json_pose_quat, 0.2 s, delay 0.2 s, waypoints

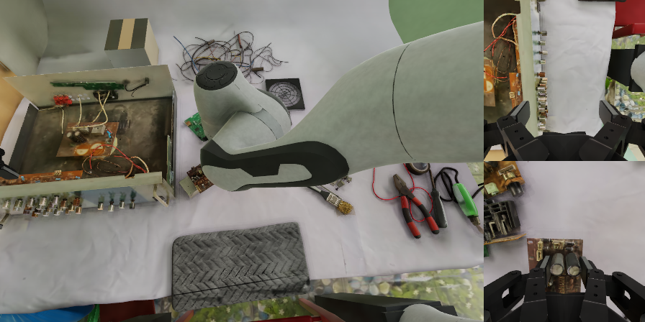R 463 20 87, 1 -2 -100, -88 -48 0, 34. L 321 410 299, -4 2 -100, -100 -2 4, 85. Camera 155 14 723, 43 -4 -90, -9 -100 0
{"right": {"position": [0.463, 0.020, 0.087], "rotation": [0.006, 0.860, -0.510, 0.010], "gripper": 0.034}, "left": {"position": [0.321, 0.410, 0.299], "rotation": [0.009, 0.715, -0.699, -0.022], "gripper": 0.085}}

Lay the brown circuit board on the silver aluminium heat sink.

{"right": {"position": [0.464, 0.033, 0.078], "rotation": [0.002, 0.847, -0.531, -0.001], "gripper": 0.000}}
